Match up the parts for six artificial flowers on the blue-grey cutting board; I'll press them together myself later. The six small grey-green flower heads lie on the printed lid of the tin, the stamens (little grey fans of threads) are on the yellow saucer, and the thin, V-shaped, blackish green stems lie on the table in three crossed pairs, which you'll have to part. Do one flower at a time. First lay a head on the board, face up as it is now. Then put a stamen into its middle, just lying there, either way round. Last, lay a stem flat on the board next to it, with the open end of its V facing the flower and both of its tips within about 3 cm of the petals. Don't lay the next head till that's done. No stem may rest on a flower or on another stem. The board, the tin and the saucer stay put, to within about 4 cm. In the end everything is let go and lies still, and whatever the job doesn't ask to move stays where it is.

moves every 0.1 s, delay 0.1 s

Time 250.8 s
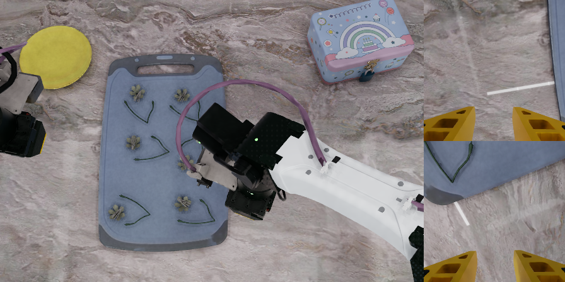C568 R513697308498600502539499592030 L414686329504599512598499479030

R537484508501517504500
R538484508501517504500
R538484509501518505500
R535485508501516504500
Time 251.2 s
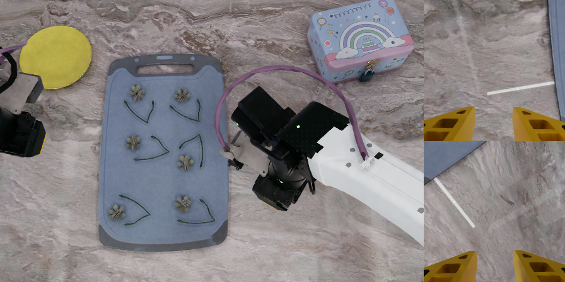C568 R524696312498600503555499583030 L414686329504599512598499479030

R537485508502516504500
R538486507502517504500
R535486506502515504500
R536486507502516504500
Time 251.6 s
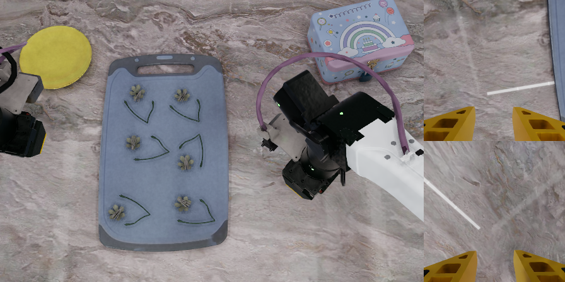C568 R537694316498600505570498572030 L414686329504599512598499479030

R537486507502517504500
R534487505502515504500
R535487505502516504500
R536486506502516504500
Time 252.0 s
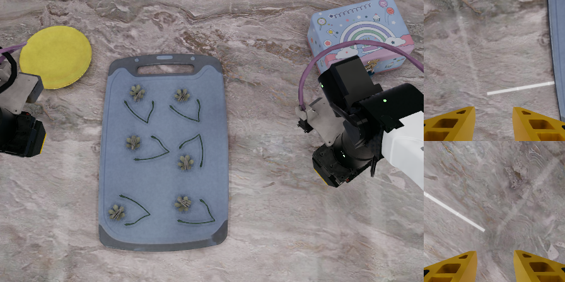C568 R548693320498600507581498558030 L414686329504599512598499479030

R533487505502515504500
R534486505503515504500
R533485505503515504500
R531485505504514505500
